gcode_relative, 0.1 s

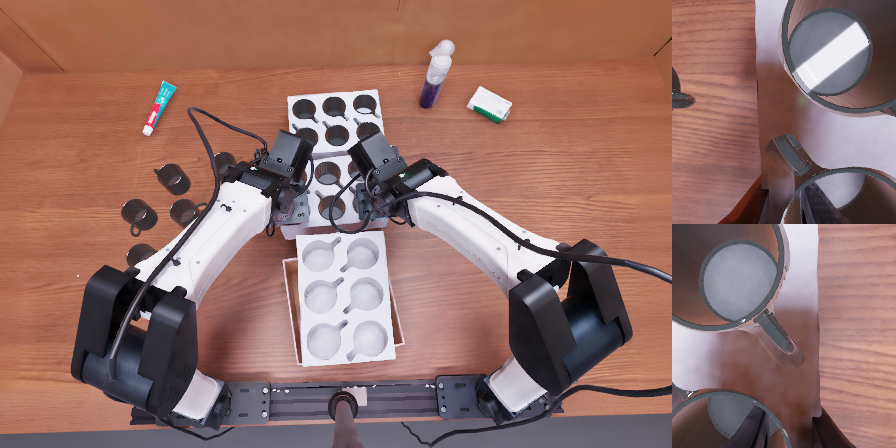R 362 -62 80, 34 3 -94, 9 -100 0, 17. L 344 126 80, 25 3 -97, 8 -100 -1, 14. Camera 64 30 795, 33 -1 -94, -2 -100 0

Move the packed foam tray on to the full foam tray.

T1 G91 G1 X-0.1 Y-0.1 Z0.9 A0.0 B-0.1 C-0.1 S4.0
T2 G91 G1 X0.0 Y-0.6 Z0.8 A-0.1 B-0.4 C-0.1 S8.5
